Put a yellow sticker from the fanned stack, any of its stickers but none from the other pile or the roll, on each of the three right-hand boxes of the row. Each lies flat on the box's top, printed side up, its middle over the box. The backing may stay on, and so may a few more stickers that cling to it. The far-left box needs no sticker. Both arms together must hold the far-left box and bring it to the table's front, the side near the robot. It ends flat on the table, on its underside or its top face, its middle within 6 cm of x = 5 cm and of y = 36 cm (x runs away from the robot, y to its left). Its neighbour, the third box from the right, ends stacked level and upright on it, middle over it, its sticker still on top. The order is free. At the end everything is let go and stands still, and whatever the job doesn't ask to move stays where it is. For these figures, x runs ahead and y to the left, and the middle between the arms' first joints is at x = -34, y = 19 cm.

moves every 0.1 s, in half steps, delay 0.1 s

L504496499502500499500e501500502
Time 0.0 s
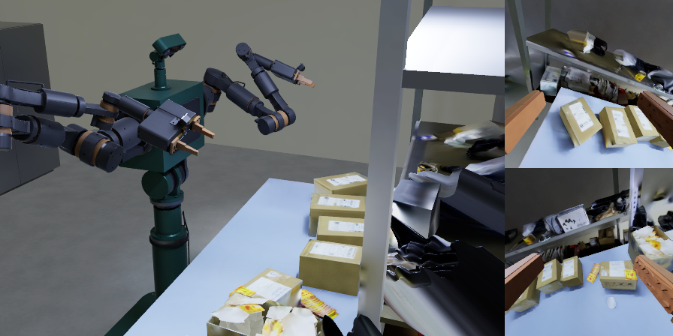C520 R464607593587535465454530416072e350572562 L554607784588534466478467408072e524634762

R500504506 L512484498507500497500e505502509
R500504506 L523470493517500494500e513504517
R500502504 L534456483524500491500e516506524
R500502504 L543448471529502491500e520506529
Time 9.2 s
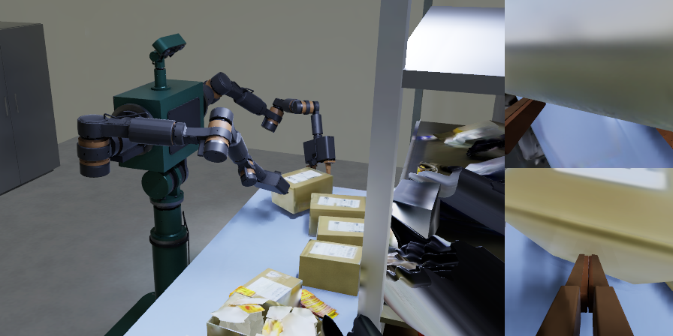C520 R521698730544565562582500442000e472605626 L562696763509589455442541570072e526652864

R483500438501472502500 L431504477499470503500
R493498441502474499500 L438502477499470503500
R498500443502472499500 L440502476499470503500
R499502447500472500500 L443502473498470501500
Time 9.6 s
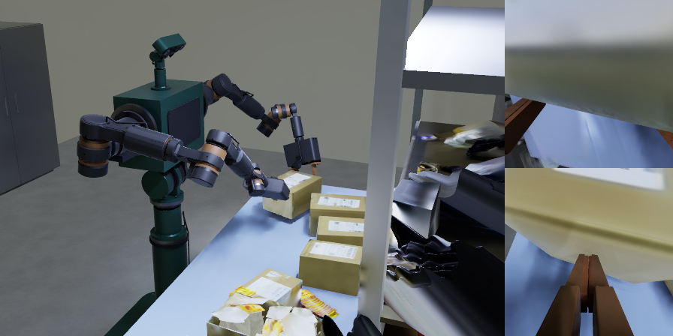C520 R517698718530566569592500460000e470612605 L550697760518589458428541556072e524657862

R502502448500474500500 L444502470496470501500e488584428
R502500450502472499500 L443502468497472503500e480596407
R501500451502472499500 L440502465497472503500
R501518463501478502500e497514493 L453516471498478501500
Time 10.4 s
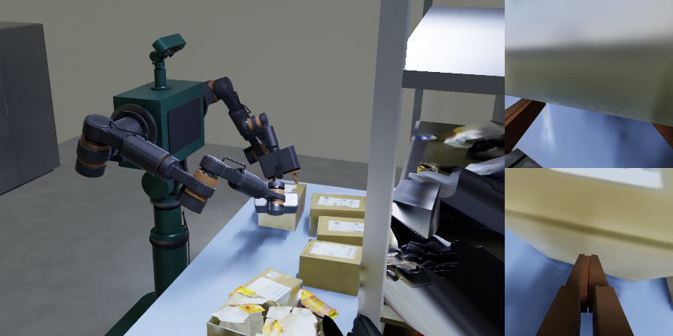C520 R517704700504566575600499495000e466626592 L530703751531589466412541525072e515687835

L497504499e488512496
Le489512493
L497500497
hold
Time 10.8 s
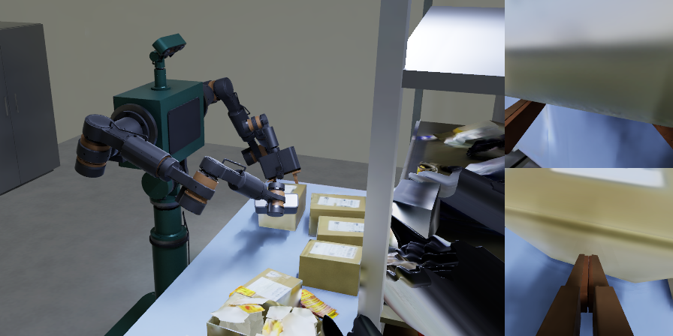C520 R517704700504565576600499496000e466627592 L531703751532588465413542526072e512689835

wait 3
R495498482 L504502516
R488498464 L508500533
R507474461494518500500 L535488530495498504500e486502525
R530450461485532501500 L557474515491496510500e502490516
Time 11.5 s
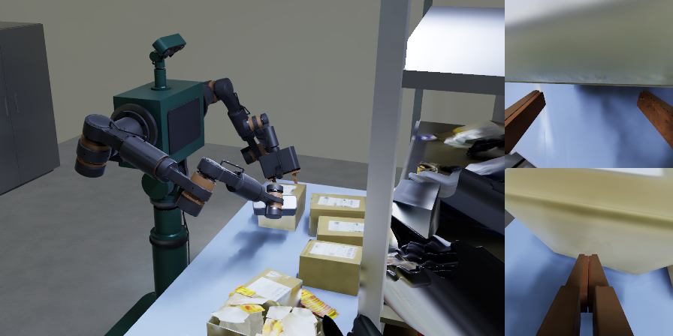C520 R516704696506566575600500492000e464624590 L532703754529588463412540527072e512688839

R539438466483534500500e496370517 L572462498488494513500
R548432473481538496500e495358538 L575458489488496513500
R557442470478538498500 L578458479489496515500
R564452471480536499500 L577464471487496516500
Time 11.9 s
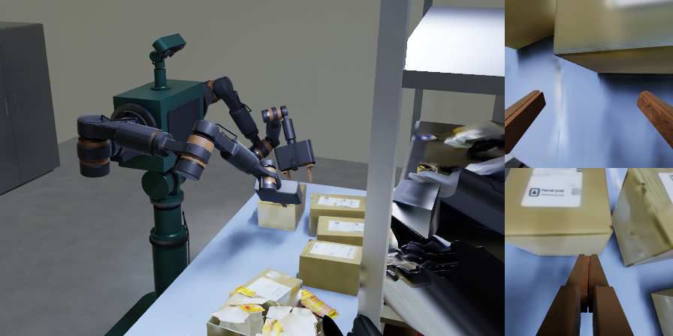C520 R524692690524573564595498468000e463602591 L543697753522588457408533522072e515684841

R577470473482534498500 L574470457486496514500
R587486469484532497500 L565478445487498516500
R590494468486528497500 L561484436489496515500
R589502469487526499500 L558492433488496513500
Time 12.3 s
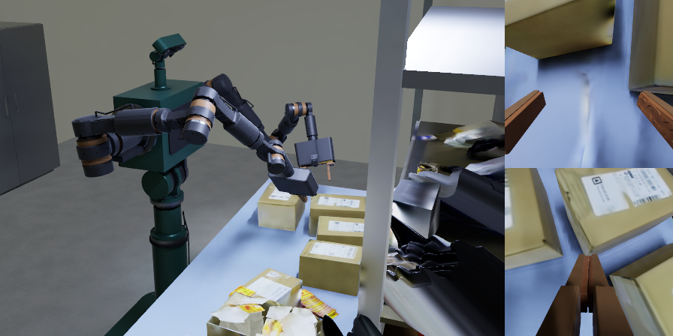C520 R542685683540581543581491442000e463585610 L561691743511585448404523517072e523677833

R590504472487526499500 L552492429488498513500
R591504470487526499500 L553494431489496515500
R549504483491514499500 L530496461492498507500
R511498502 L508500493e506490500
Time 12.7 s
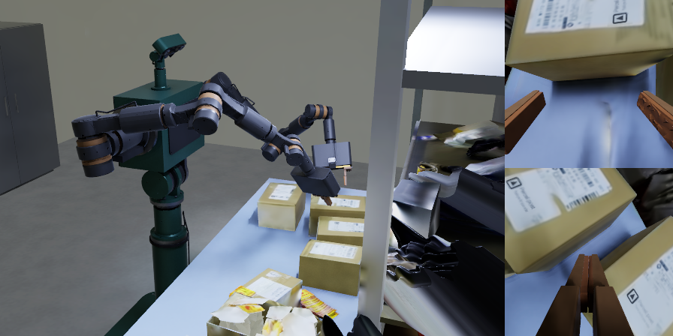C520 R560685676547584528569485429000e466585625 L572690728504581441402515513072e528674822

Le507492506
hold
hold
hold
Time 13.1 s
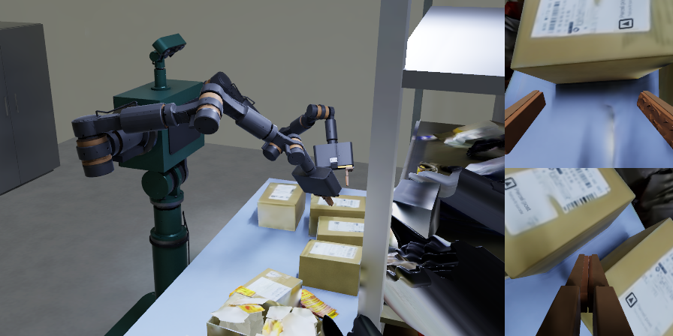C520 R561685677548584527568484429000e467587627 L572690728504580441402514512072e528673821

R515524507 L500524489
R529548515500498500500 L498546477503498501500
R530554517 L495550474
R526554518 L496546474
R520534514 L496528478
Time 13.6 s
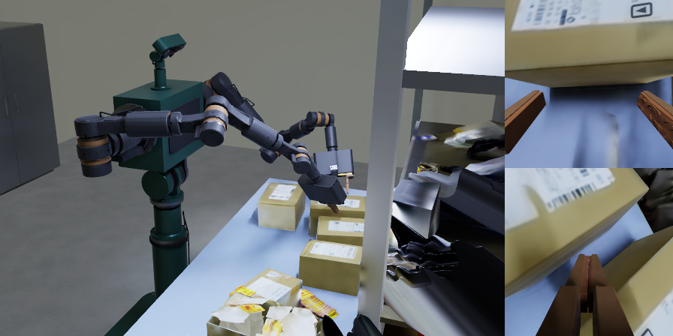C520 R567694679548584527568484429000e470596630 L573697723505581441402515511072e527675819

R511522511 L495512481
R505510513 L497504482
R504502516 L498500484
R500500511 L498500490
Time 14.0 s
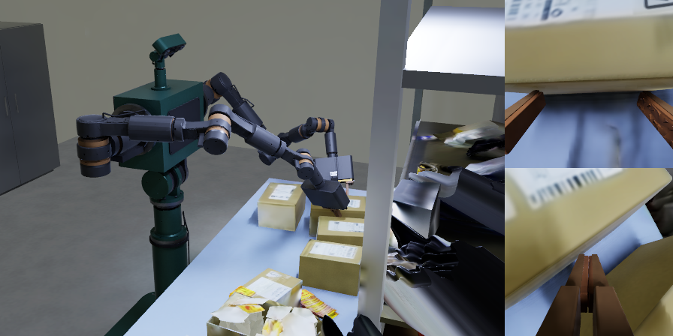C520 R569698681547584527569484429000e472602632 L572700720505581442402514511072e526677816

hold
hold
hold
R500488504 L499486496
R500474506 L499472496
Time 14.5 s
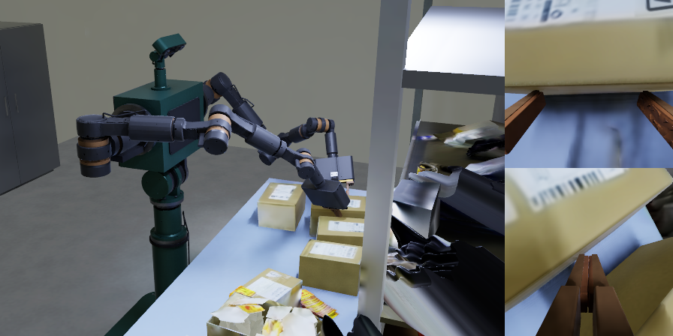C520 R569698681547584526569483429000e471601633 L572700720505582442402514511072e526676815

R500444504 L499444496
R501420502 L500420496
R503412501 L502410495
R501414502 L500410496
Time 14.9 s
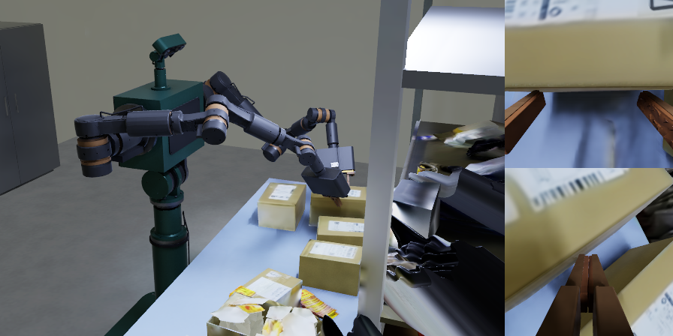C520 R569686681547584526569484429000e469594634 L572689720505582443401513511072e530670814

R492412507 L492412501
R482416513 L483414506
R454438526500502500500 L458440518499504498500
R429462538500504500500 L437462530499506498500
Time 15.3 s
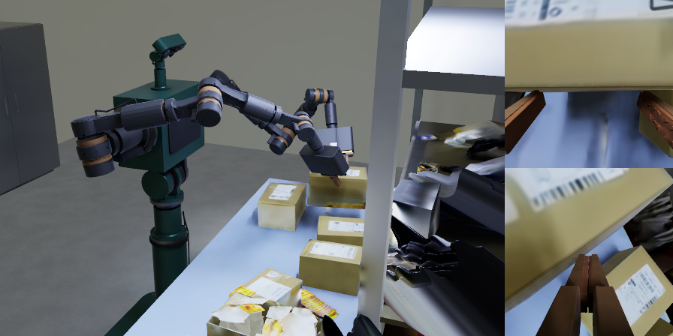C520 R565669683547584526568484429000e464581635 L569671722505582443401513511072e534663812

R418480542500504500500 L426484537498506501500
R414492543500504500500 L422498538498508501500
R413498546500504500500 L420502537500508500500e488520543
R413498546500504500500 L420502537e490516540
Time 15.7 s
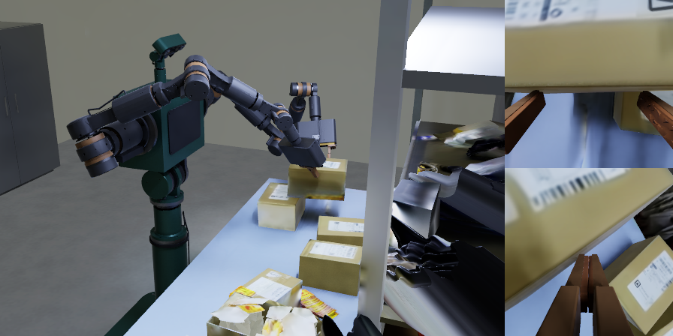C520 R548666692548584524565484426000e455567640 L553668730502582443402514516072e532666819

R413496546500506500500 L421502539500506500500
R411498547 L421502539499508503500
R414502545500504500500 L424504537498506501500
R418504544500506500500e442468562 L425508535498504501500
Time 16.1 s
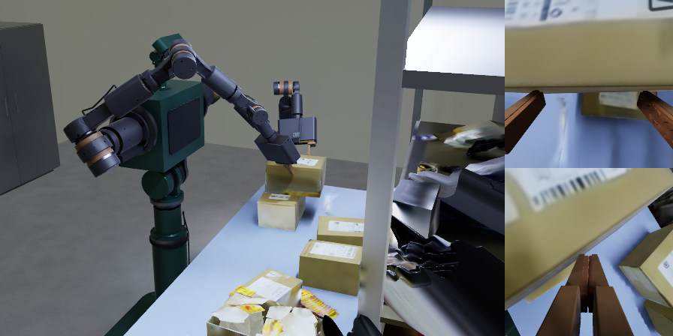C520 R528666701548585522562485423000e445557649 L536668739499582443403514521072e530670826

R450522527 L454526520
R485538512 L484540504
R496532506 L494532500
R497520503 L498520501
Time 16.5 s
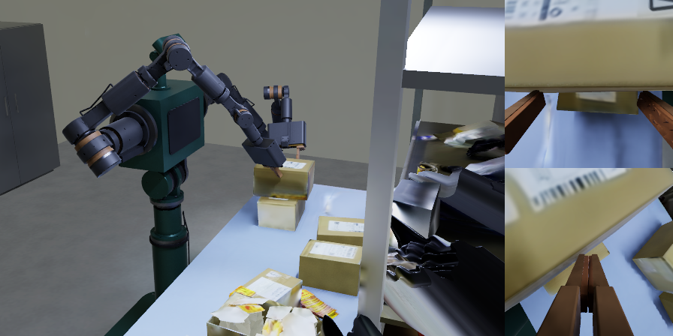C520 R520672705549585521560485422000e440556657 L528674743499582443404514523072e525676830

R500508504 L497510499
R500502504
R500498504
R500498504
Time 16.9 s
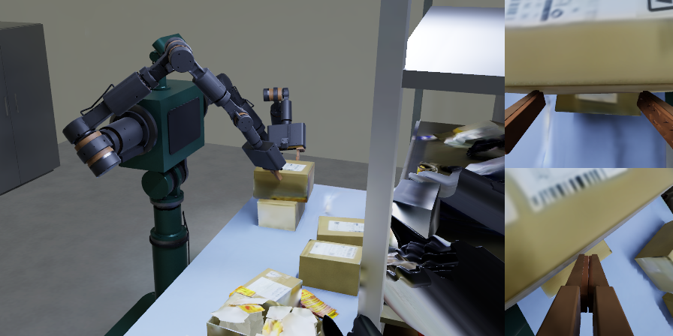C520 R520674705549585521560485422000e442556656 L528675743499582442404515523072e524677832

R500500504
R500498504
R500498504
R498500505
R495500493 L502498510
R492500479 L506498521
R484494453 L514494544
R481490426 L516486560
R485496405499504503514 L522486569
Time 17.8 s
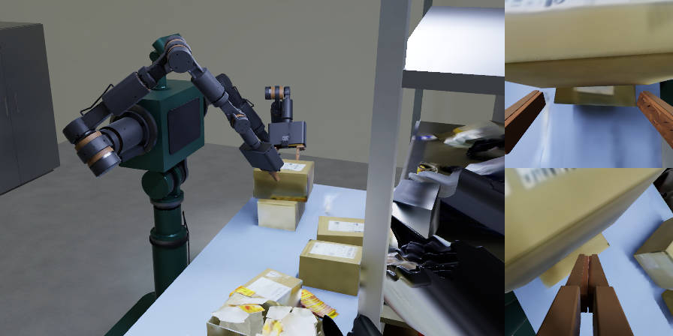C520 R517673700549584523561486422000e442555650 L529674749497581441404513523072e523676837

R494500393496506506509 L522486569
R498506387494506507512 L519488555
R504508385494508507506 L514492544
R505506383493510509513 L507496525
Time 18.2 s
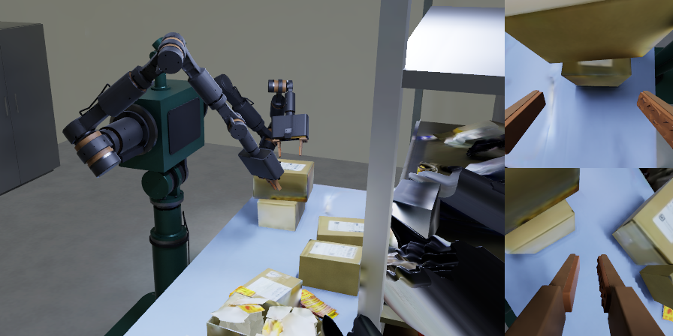C520 R516673676547586518559484420015e441551635 L532671761498581441404514523072e521673848

R503506383493510509510 L502500506
R502508386493508509513
R503510383493508509510
R505508383493510509514
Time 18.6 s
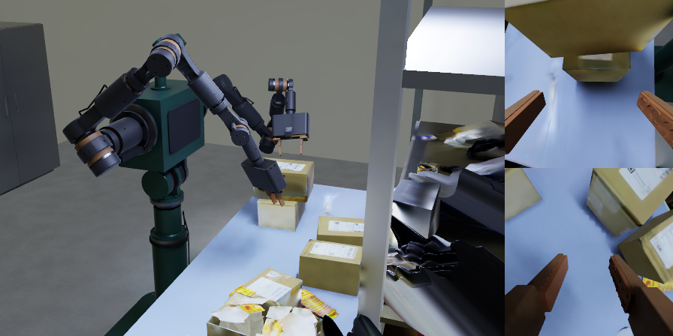C520 R516675651541591509555484418034e440551622 L533670764498581441404514523072e520673851

R503508383493510509510
R504508385494508507513
R503508383494508507509
R503510383493508509513e501512468
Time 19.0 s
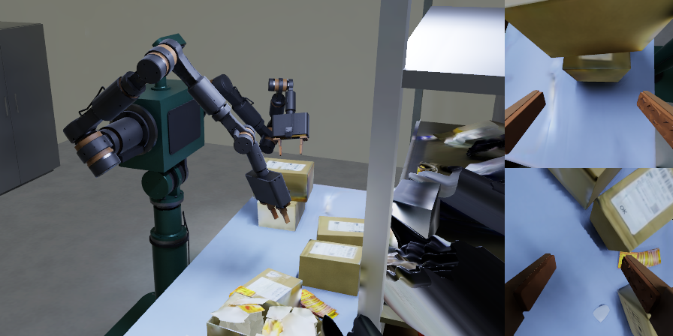C520 R517677625535594502550483415054e439554611 L533670764498581441404514523072e520673851

R504512385493508509510e504516471
R509536398492508507510
R516556417494506507506
R519576450
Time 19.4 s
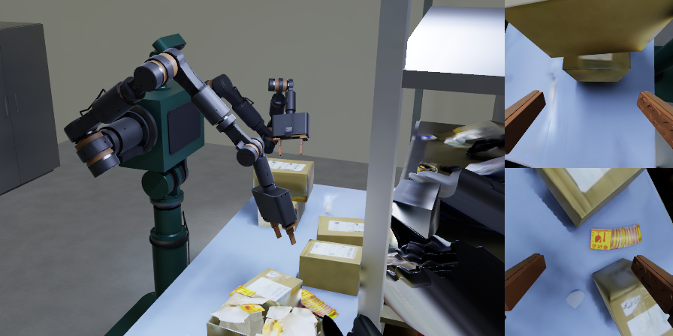C520 R519683602529595495546481413070e442559604 L533670764498581441404514523072e520673851

R525590480
R524590491
R519592495
R518574495
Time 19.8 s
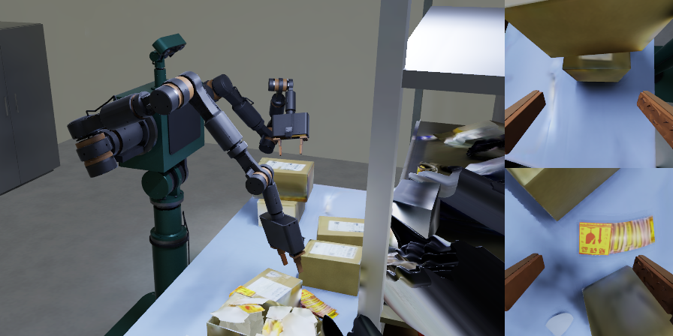C520 R523699596528596494546481413071e451571600 L533670764498581441404514523072e520673851

R512562498
R506532500
R501510502
hold
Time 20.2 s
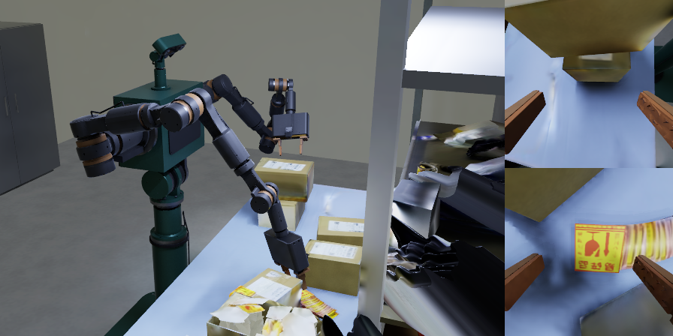C520 R526712595527596494546481413071e457582599 L533670764498581441404514523072e520673851

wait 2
R507508491501500497500
R515514484
R515518484501500497500
R515518484502500495500
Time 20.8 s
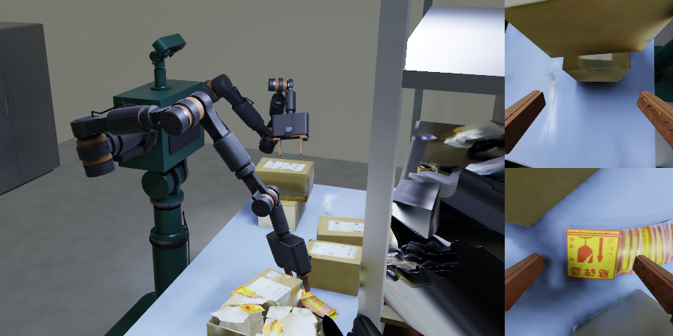C520 R528713594529596494546481413071e457584597 L533670764498581441404514523072e520673851

R505516492
R500512496
R502506499
R500502500
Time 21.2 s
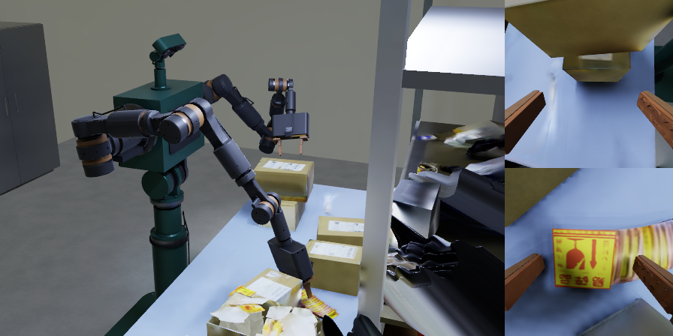C520 R530716592531595495545481413071e458587594 L533670764498581441404514523072e520673851

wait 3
R500502500
R500504500
R500506500
R500506500
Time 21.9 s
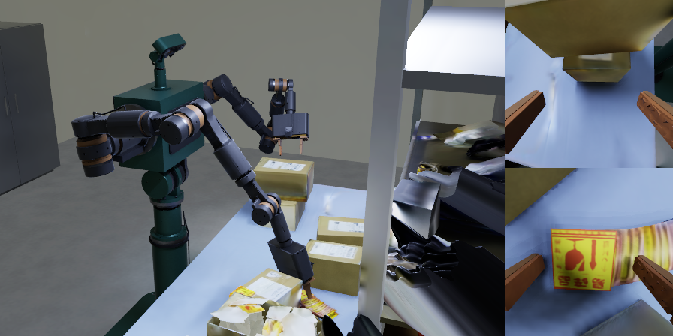C520 R530716592531595495545481413071e458588594 L533670764498581441404514523072e520673851

R500504500
R500504500
R500506500
R500506500
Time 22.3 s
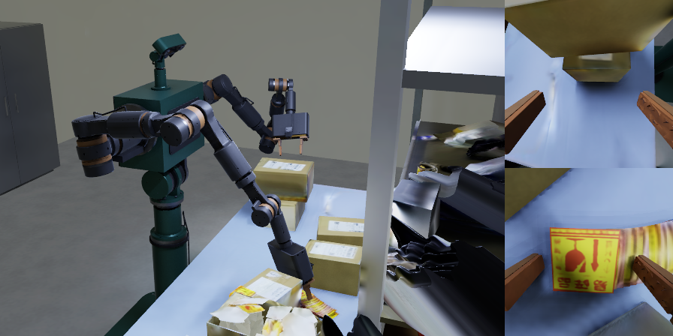C520 R530718592530595495546481413071e458589594 L533670764498581441404514523072e520673851

R500500500
hold
hold
R497498499
R497496499
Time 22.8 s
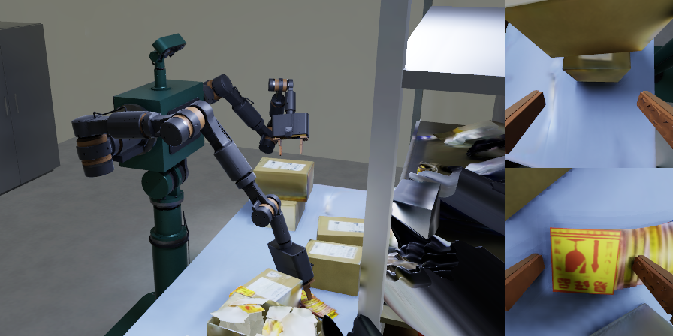C520 R530718592531595495546481413071e458589593 L533670764498581441404514523072e520673851

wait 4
R502502499
R506502498
R506500493
R505500492
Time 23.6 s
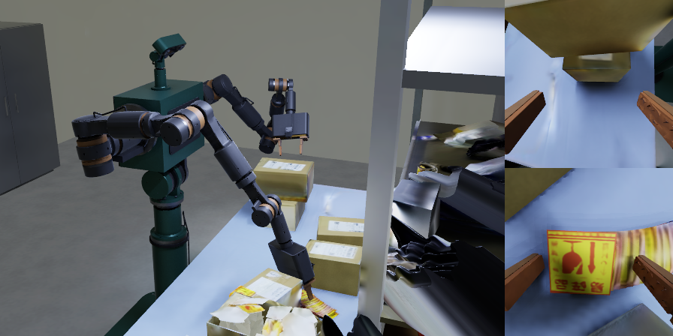C520 R530717591531595495546481413071e458589593 L533670764498581441404514523072e520673851

R505500490
R507500489
R504502494499500503487
R502504499498500501487
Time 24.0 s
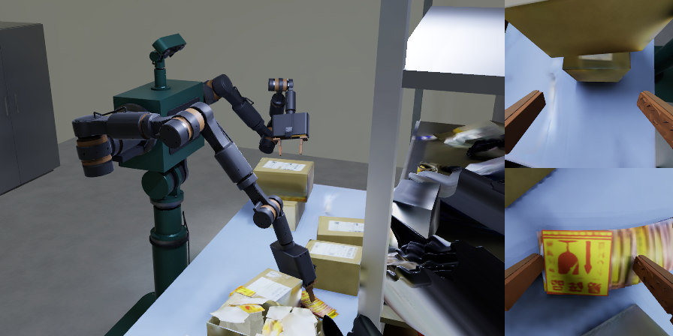C520 R531717589531595495546481413068e458590592 L533670764498581441404514523072e520673851

R503504501500500500479
R500502500500500500483
R500502500500500500491
R500500500500500500493
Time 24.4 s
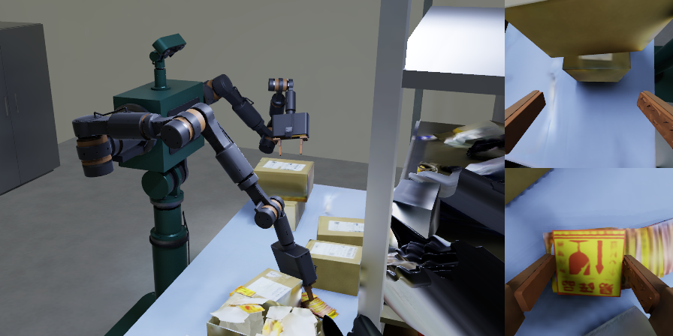C520 R532718589530595495546480413051e459590593 L533670764498581441404514523072e520673851

R502500499500500500493
R500500500500500500493
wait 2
R500496500
R500490500
R496476500
R492466501
R480434503
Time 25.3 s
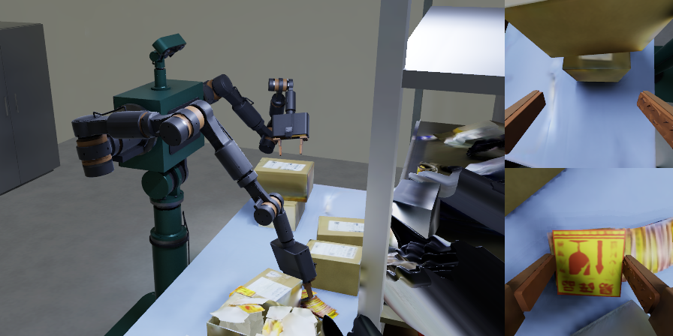C520 R531716589530595495546481413051e458588593 L533670764498581441404514523072e520673851

R470408505
R471398509
R476392509
R513414534505500502490
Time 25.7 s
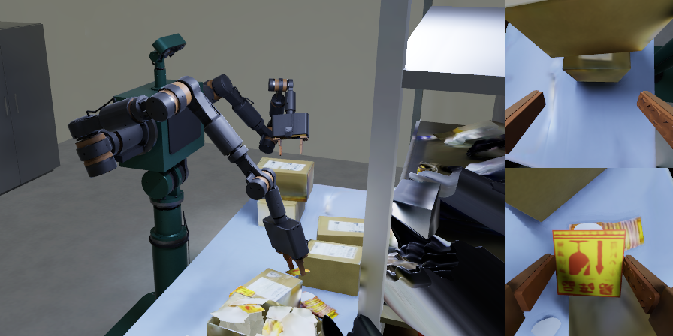C520 R525696591530595495546481413051e450573596 L533670764498581441404514523072e520673851

R545440558510500505490
R565470570512498504490
R576494572513498506490
R583500571511500507490
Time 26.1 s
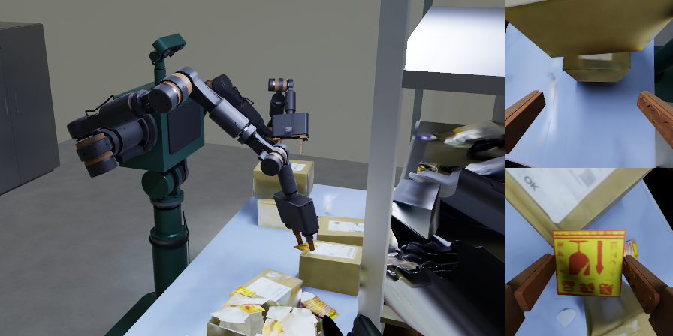C520 R534685603526596502547489412051e451570602 L533670764498581441404514523072e520673851

R583498571510500505490
R561520554510500503490
R539540535505500502490
R518542514
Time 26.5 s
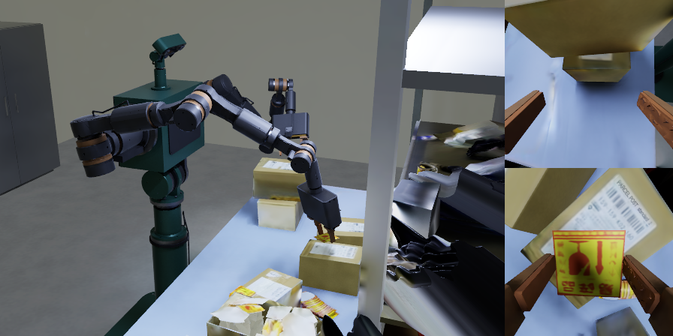C520 R549687616523597510547498412051e461583608 L533670764498581441404514523072e520673851

R502538506
R499520503
R500506500
hold
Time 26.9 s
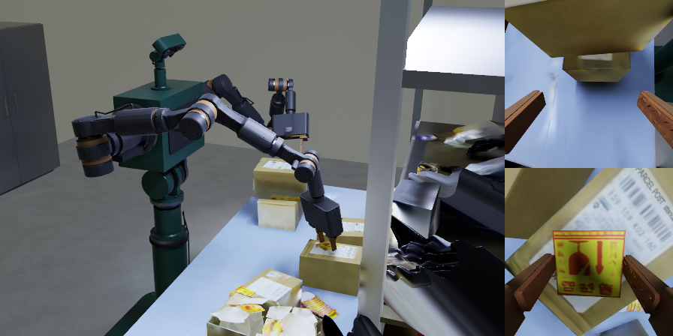C520 R550693618522597510547499412051e464588609 L533670764498581441404514523072e520673851

hold
hold
hold
R500500500500500500515
R500500500500500500515
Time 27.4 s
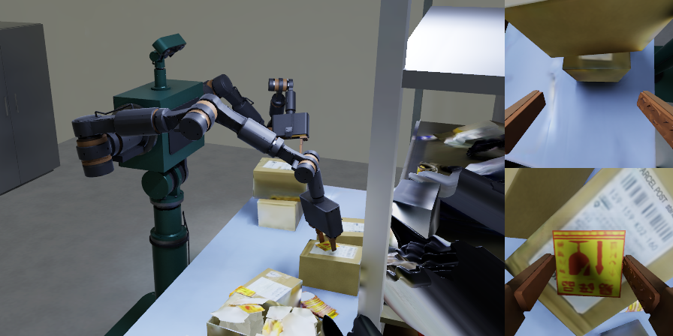C520 R550693618522597510547499412054e464588609 L533670764498581441404514523072e520673851

R500500500500500500508
hold
hold
hold
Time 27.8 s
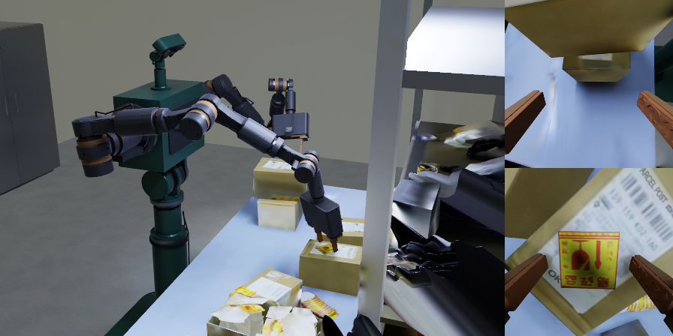C520 R550693618522597510547499412065e464588609 L533670764498581441404514523072e520673851

R497466497500500500506
R494432496500500500506
R462440467493502498500
R431460441485504499500
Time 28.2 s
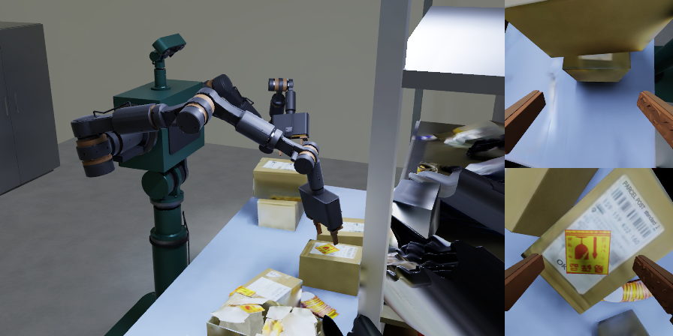C520 R548685616522597509547498412071e461582609 L533670764498581441404514523072e520673851

R415472427483504500500
R410480425482504498500
R421514432483504500500
R437542436485504501500
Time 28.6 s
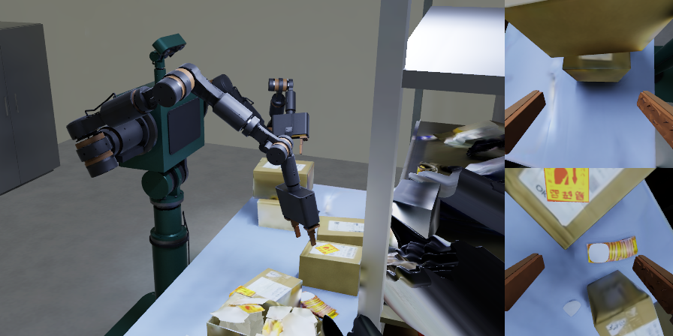C520 R531681601523597496544486411071e451568606 L533670764498581441404514523072e520673851

R474572459494502500500
R504592481
R514594491
R514590492
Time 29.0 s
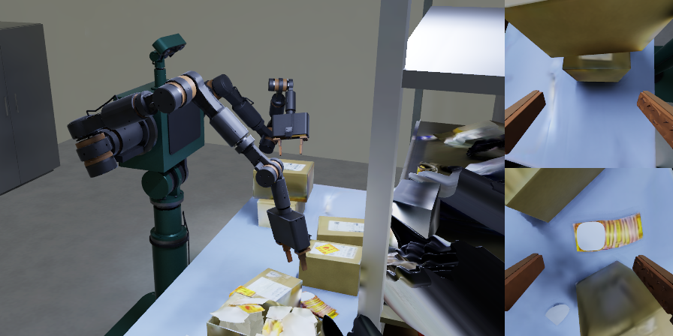C520 R526697593523597491543482411071e453573602 L533670764498581441404514523072e520673851

R514574492
R511562496
R506534498e515526507
R500508500e505506509
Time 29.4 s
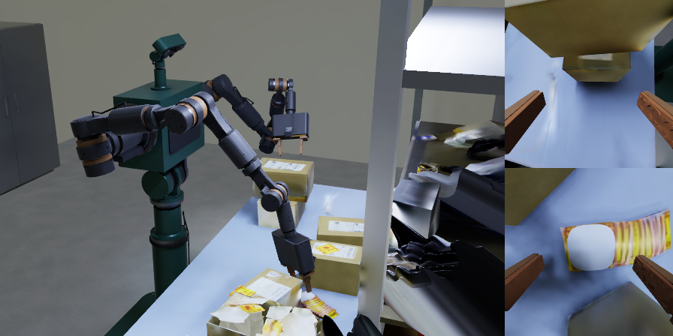C520 R529712591522597491543482411071e459584601 L533670764498581441404514523072e520673851

hold
hold
hold
R504512499498496501500
R506524498498492501500
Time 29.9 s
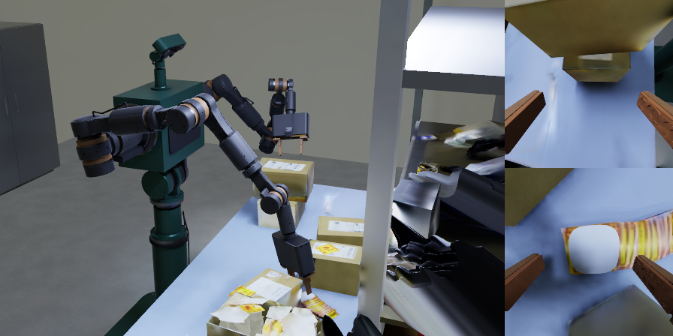C520 R529713591522597491543482412071e460586602 L533670764498581441404514523072e520673851

R506522498500490500500
R505516496500492500500
R505512496498492501500
R503508497498490501500
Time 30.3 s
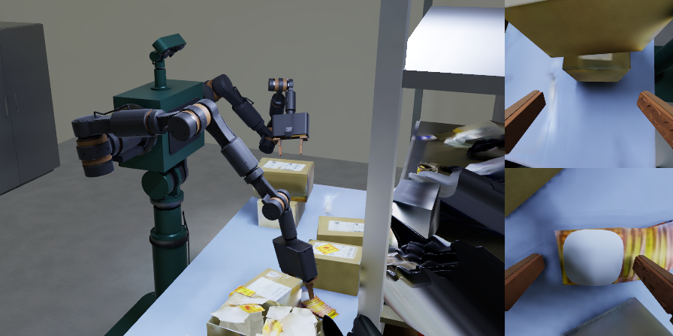C520 R531716591523597492549481415071e461589600 L533670764498581441404514523072e520673851

R503506497
R502504495
R502502495
R504502494
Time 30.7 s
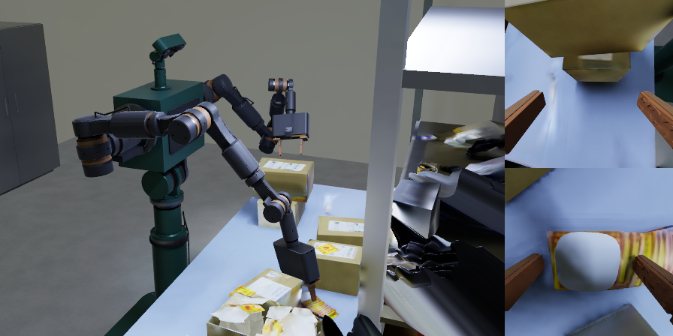C520 R532717590523597492552480417071e461591599 L533670764498581441404514523072e520673851

R505502492
R507500489
R504500494500500500487
R500502500500500500487
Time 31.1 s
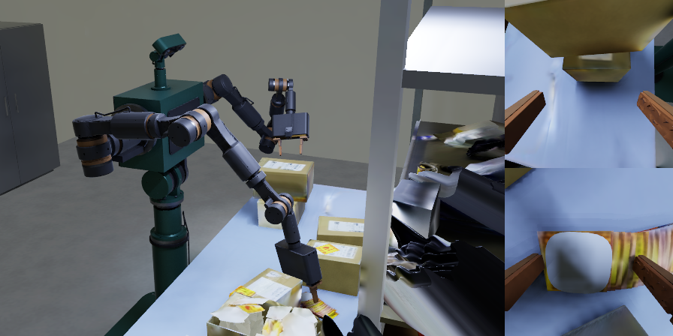C520 R533718588523597492552480417068e462592598 L533670764498581441404514523072e520673851

R498504501500500500479
R500502500500500500483
R500502500500500500491
R500502500500500500495
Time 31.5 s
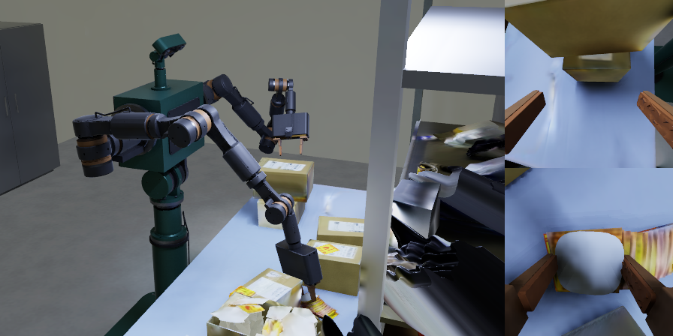C520 R533718588523597491552480417048e462592598 L533670764498581441404514523072e520673851

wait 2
R500500500500500500506
hold
R500498500
R500496500
R500494500
R500492500
R500494500500500500514
